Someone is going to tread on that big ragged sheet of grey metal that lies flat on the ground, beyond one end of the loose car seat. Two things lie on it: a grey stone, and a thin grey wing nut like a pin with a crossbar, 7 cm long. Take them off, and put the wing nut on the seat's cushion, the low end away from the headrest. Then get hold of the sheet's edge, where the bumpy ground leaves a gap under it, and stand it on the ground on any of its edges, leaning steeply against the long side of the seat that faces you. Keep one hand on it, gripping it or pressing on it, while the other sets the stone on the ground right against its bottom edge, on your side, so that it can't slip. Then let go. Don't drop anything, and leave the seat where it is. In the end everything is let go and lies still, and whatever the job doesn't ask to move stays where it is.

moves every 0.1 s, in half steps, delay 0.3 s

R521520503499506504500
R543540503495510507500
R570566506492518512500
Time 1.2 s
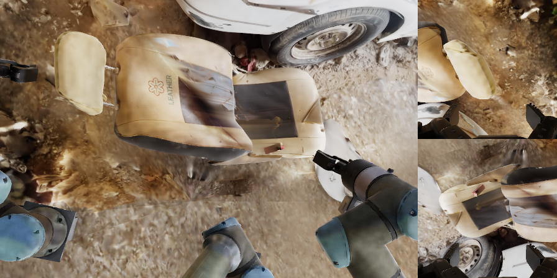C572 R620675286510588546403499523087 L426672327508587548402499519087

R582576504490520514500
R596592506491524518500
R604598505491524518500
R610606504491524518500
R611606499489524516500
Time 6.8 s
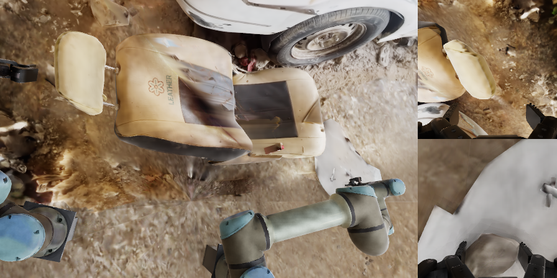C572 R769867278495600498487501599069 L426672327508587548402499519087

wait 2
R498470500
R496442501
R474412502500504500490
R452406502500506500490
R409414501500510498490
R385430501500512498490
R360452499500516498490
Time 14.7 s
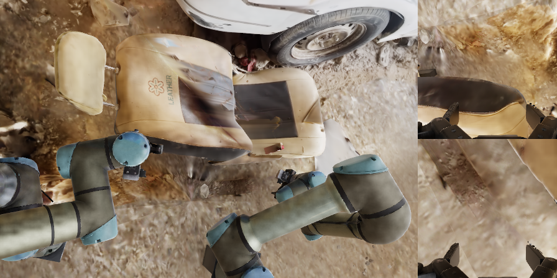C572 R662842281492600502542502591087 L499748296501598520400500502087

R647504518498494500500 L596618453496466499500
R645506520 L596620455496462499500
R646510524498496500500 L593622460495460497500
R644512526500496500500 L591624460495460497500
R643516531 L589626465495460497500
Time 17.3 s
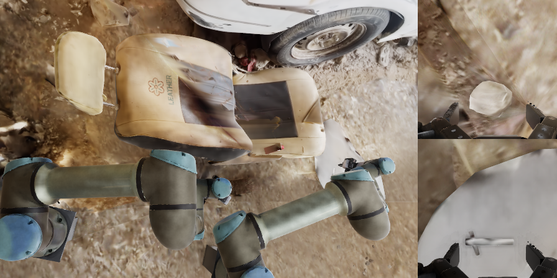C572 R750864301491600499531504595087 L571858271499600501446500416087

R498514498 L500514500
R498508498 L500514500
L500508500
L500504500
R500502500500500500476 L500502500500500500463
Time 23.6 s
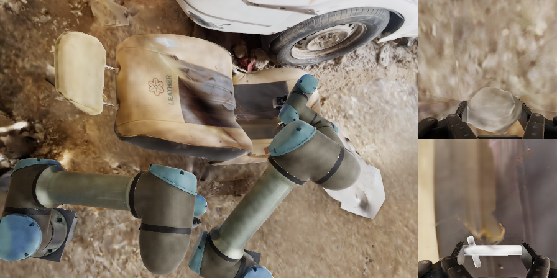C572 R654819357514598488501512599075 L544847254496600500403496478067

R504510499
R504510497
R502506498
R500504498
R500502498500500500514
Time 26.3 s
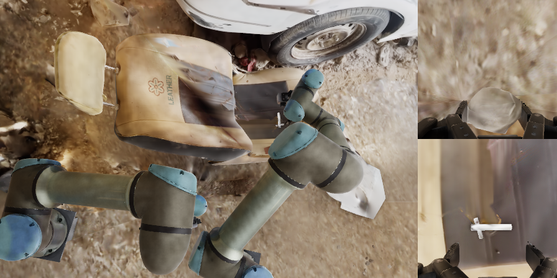C572 R656808358514598488501512599087 L544847254496600500403496478067

R592462420525506504493
R602468408529506505493
R609482398536508506486
R608488396539508505492
R606498395539510505485
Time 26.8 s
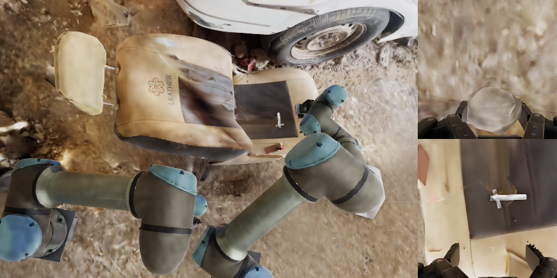C572 R674798343511599502504497600080 L544847254496600500403496478067

R606502395539510505492
R604512393540510507485
R603520391542508507492
R597536392542508507485
R595544393542510507492
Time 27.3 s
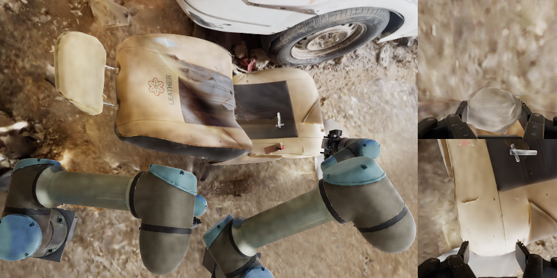C572 R699797319508594533512467593064 L544847254496600500403496478067

R590560394542510507485
R584568395542510507492
R577584402541510505490
R573590404542510507500
R564604412540508507500
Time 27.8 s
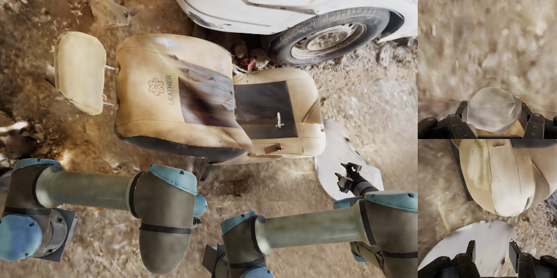C572 R720808295507578562521438576040 L544847254496600500403496478067

R561610415540508507500
R550616425539510505500
R543616430539510505500
R531614444534508506500
R525610455527506506500
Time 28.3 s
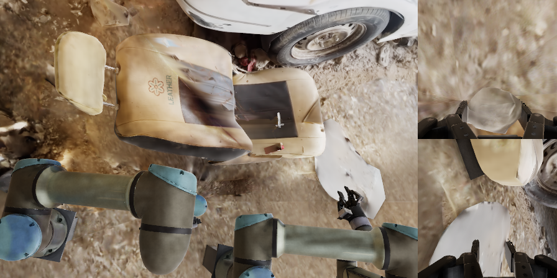C572 R736830274509555583529419551037 L544847254496600500403496478067

R514600473519504503500
R508592485514504502500
R502576498509502503500
R498566502
R497538505
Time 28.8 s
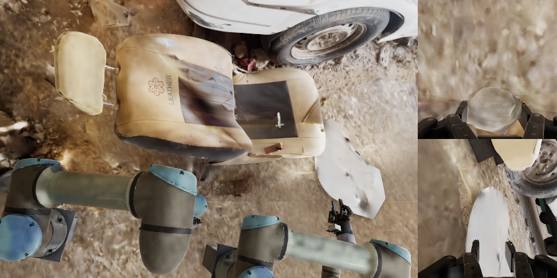C572 R742854265511537592534411532037 L544847254496600500403496478067

R496518503
hold
hold
hold
hold
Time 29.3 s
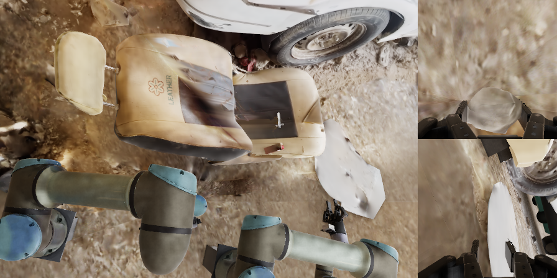C572 R742862266511536593535411530037 L544847254496600500403496478067

hold
R503512518
R508522535
R510524549
R508518545
R505510544
R503506542
R502504534
R502502526
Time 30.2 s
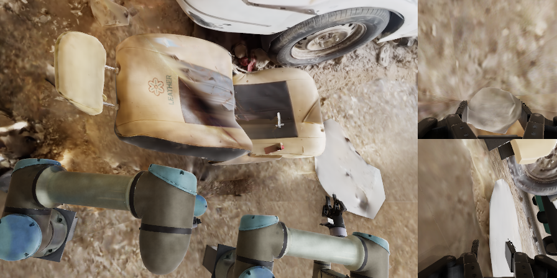C572 R744866275512536593535411530037 L544847254496600500403496478067

R501502520
R501502520
R500502512500500500462
R501500506500500500462
R500498500500500500465
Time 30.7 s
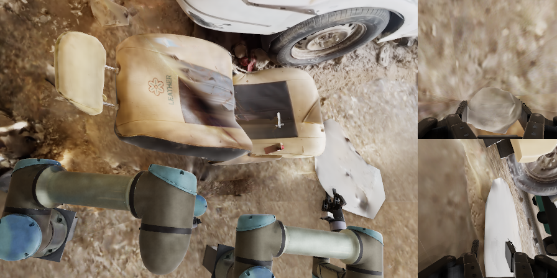C572 R744866281512536593535411530037 L544847254496600500403496478067

R500496500500500500480
R500496500500500500480
R500496500500500500480
hold
hold
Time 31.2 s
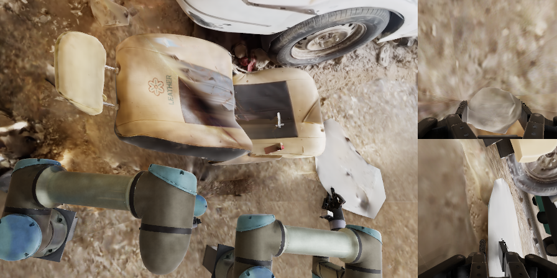C572 R744866281511535593535411530019 L544847254496600500403496478067

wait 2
R504480501
R507462503
R511438504
R512428508500500500482
R516412513500500500483
R519406517500500500485
R526398524498500500487
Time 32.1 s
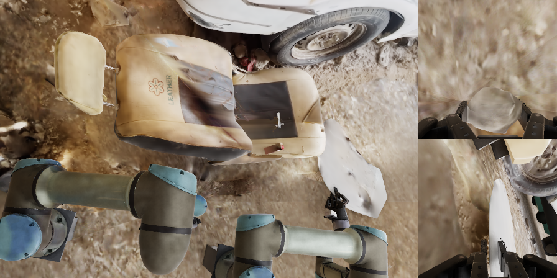C572 R746856282512535593535411530015 L544847254496600500403496478067

R531398527496500503489
R536398532490500510491
R539404536484500515493
R544406541477500522494
R548410545474498525494
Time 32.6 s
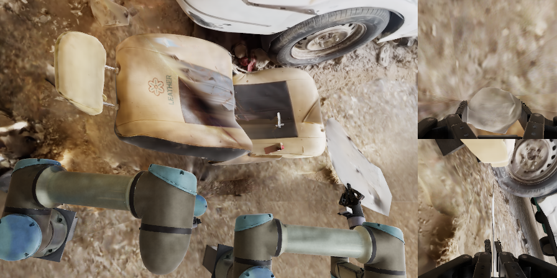C572 R752834287511538592537413532006 L544847254496600500403496478067

R553412548472498527494
R555416550472498527494
R555414550472500529494
R555412548472500529494
R548406520476500526494
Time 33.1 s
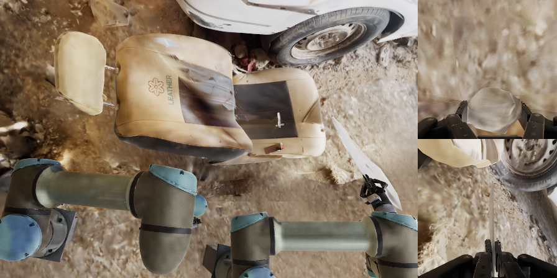C572 R763814297500557582553430548005 L544847254496600500403496478067

R542400497476498524494
R531406456479500520494
R525414435483500517494
R517434408486500513494
R516444400488498512494
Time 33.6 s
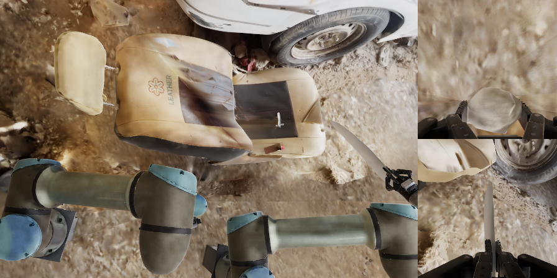C572 R772793300486571569565454561006 L544847254496600500403496478067

R506458393488496512494
R504460392488496512494
R492466392484492513494
R482468392482488513494
R462472407480480516494
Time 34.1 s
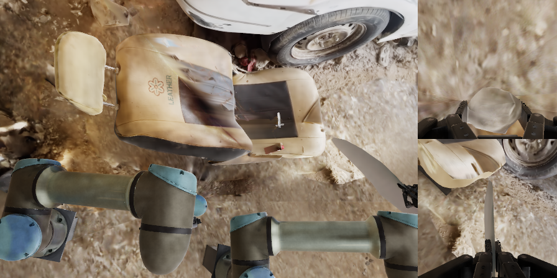C572 R774782277476576560568469566006 L544847254496600500403496478067

R450474419480476516494
R442478445482474513494
R440482459484474513494
R445484477486476511494
R447488485487478508494
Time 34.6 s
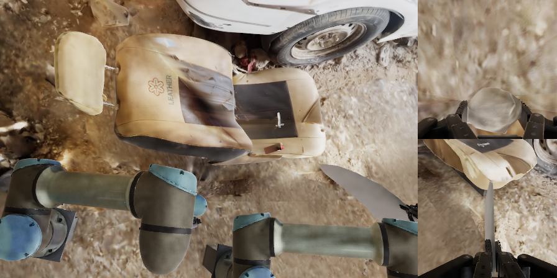C572 R765777257458580543560488579006 L544847254496600500403496478067

R470492493492486503494
R487494496498494502494
hold
hold
hold
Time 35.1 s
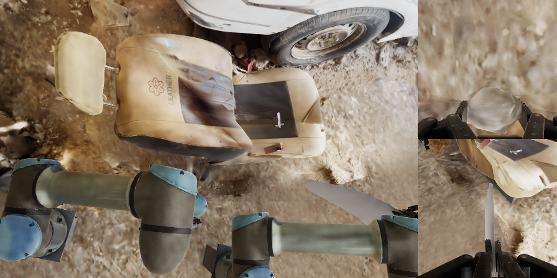C572 R756775253449580530549498587006 L544847254496600500403496478067

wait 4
R480500501500488502494
R462500502501476504494
R426498506501460506494
R408494509501452508494
R383492516501452508494
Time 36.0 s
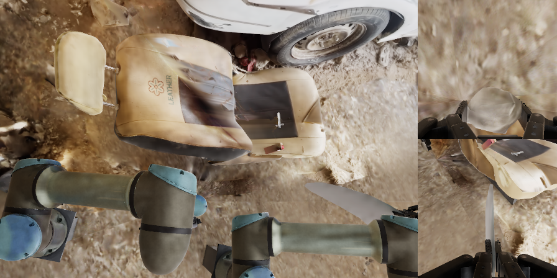C572 R753775253446579527543498590006 L544847254496600500403496478067

R374494521499456506494
R367492531499466504494
R370494534498472502494
R373496538500480502494
R371496540500484500494
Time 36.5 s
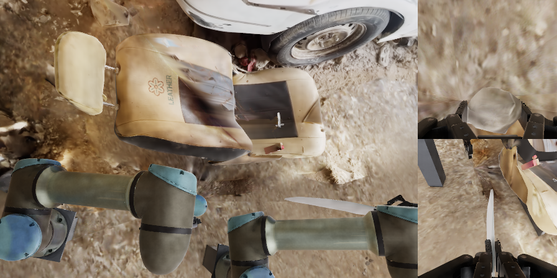C572 R727775257435576507510499600005 L544847254496600500403496478067

R373496542498490500494
R372496544498492498494
R374498546496494499494
R372498548
R374498546496498501494
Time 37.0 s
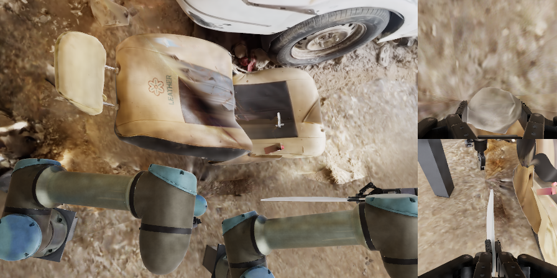C572 R698775266434575499498500600005 L544847254496600500403496478067

R372498546496498501494
R372498546494498499494
R372500546494498499494
R372500546494498499494
R372500544492498499494
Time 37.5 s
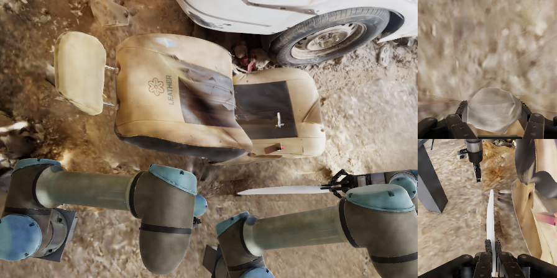C572 R668775277434575495496503600005 L544847254496600500403496478067

R371500542489498498494
R371502538489500498494
R376506535492500499494
R381508530492500499494
R396510524494498499494
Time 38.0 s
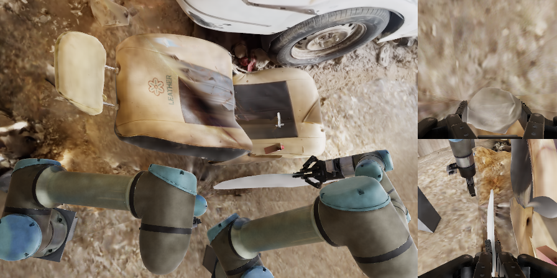C572 R639775287435575489494510599005 L544847254496600500403496478067

R406512518494500499494
R423514513
R433514509
R462508504
R484502501
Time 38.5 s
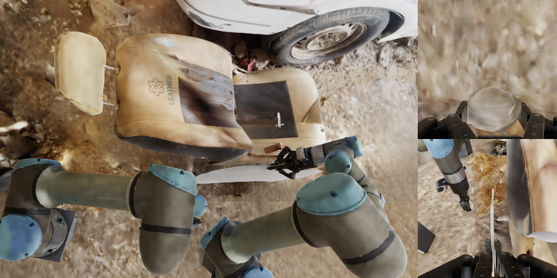C572 R616778293435574485495515599006 L544847254496600500403496478067

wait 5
R494506501498498500494
R486512500494498499494
R480518501492498499494
R480520501492500499494
R485520507492500501494
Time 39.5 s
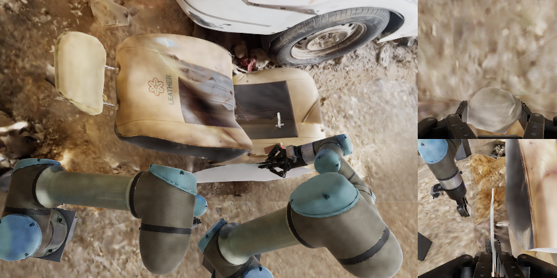C572 R610779293435574483494517598005 L544847254496600500403496478067

R490518510492500501494
R498518514492500501494
R500518514492500503494
R505518515491498506494 L509506507
R507516519493498505494 L518512513
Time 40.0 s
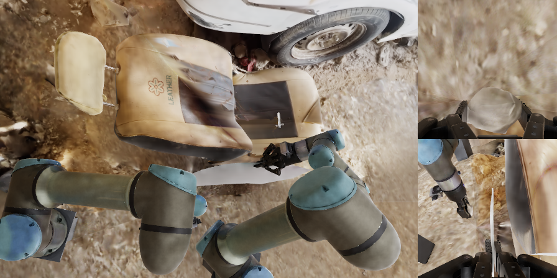C572 R608783295436574479494522597006 L544847254496600500403496478067

R510514523492500503494 L526520520502500500490
R508514521492500503494 L524522522
R506512521490500504494 L526522524502500498490
R503512520492500503494 L526522522
R501508518492500501494 L526522522
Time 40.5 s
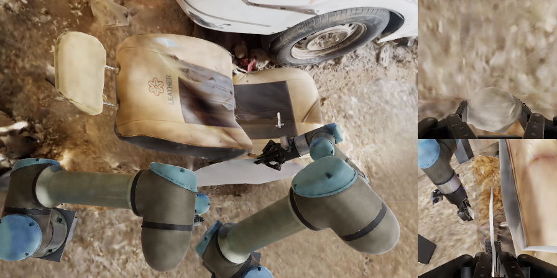C572 R609786299433570475493528596005 L548849256497600500403497478067

R498506514 L526522522502502500490
R496504513496500501494 L524520520
R497504509496500501494 L523518516
R497504507 L512512510
L505508505
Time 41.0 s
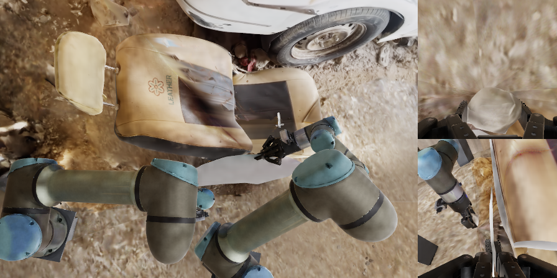C572 R610788303433568471493532594006 L555853261498600501402499479067

L496504501
hold
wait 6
L504512510
L507526519500498500490
L511536527500496500490
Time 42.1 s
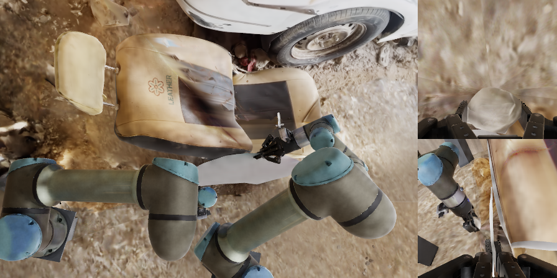C572 R610788304433568470493534594006 L556855263498600501402498479067

L510536525
L506528523
L502520524
L499510518
L500506514
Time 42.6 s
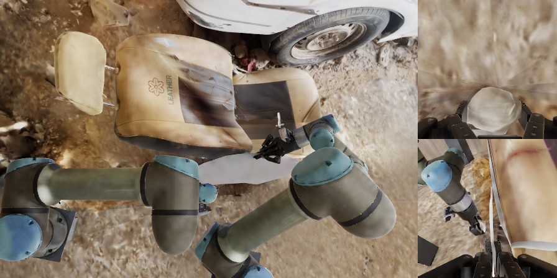C572 R609789304433568470493534594006 L558862267498600501403498477067

L501502506
L503500504
L504500499500498500521
L504500499500498500521
L502500500500498500521
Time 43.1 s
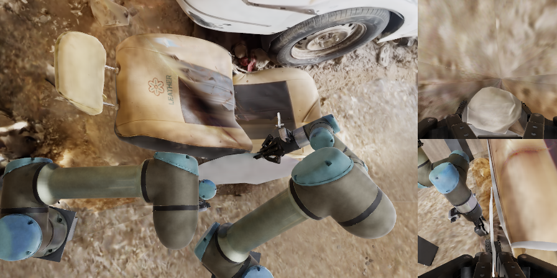C572 R609789304433568470493534594006 L557863270498600501403498477067

L500500500500500500511
L500482498
L500464498
L495428493
L492408487
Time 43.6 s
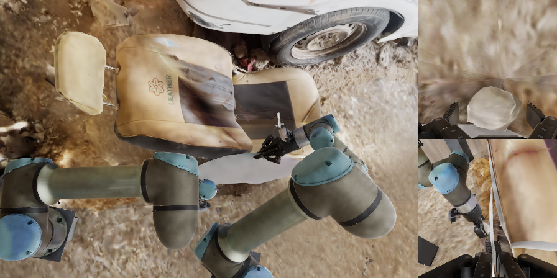C572 R609789304433568470493534594006 L557863270498600501403498476088

L474390478
L461390472
L446402471
L443420473
L463456484
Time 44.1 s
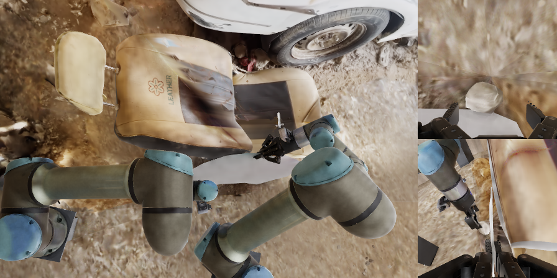C572 R609789304433568470493534594006 L553843267498600501403498476088

L487480492
L504498499
L504498499
L504498499
hold
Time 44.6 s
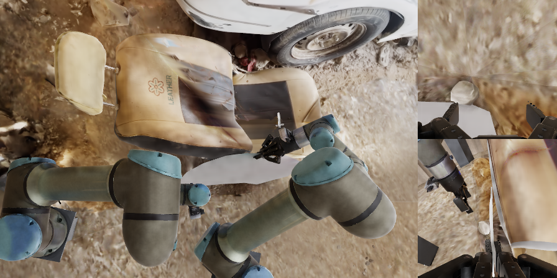C572 R609789304433568470493534594006 L545833263498600501403498476088

hold
R500498500500500500528
R502498500500500500528
R502498500500500500527
R502500502500500498515
R515486508
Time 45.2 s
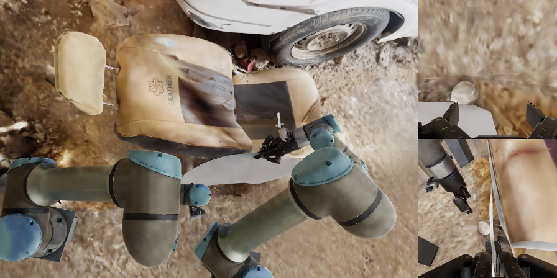C572 R609788304432568470493534594018 L546833263498600501403498476088

R531472513
R550448522
R559436526
R566422529
R564416528
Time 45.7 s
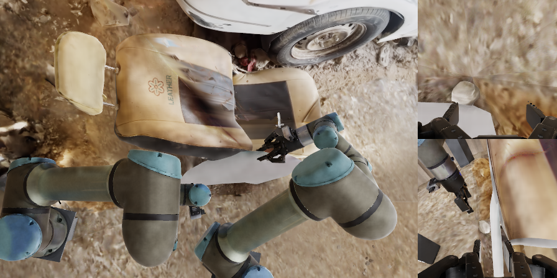C572 R614784306433568470493534594033 L546833263498600501403498476088

R553422524
R542432519
R522462508
R511482504
hold
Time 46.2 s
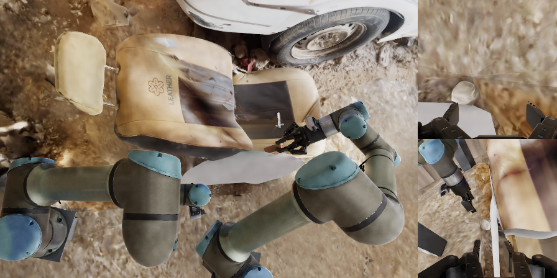C572 R627766312433568470493534594033 L546833263498600501403498476088

hold
hold
hold
hold
hold
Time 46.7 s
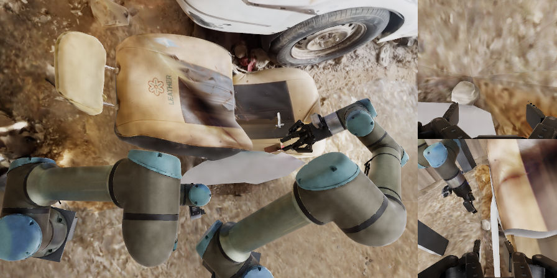C572 R628764312433568470493534594033 L546833263498600501403498476088

hold
hold
hold
hold
hold
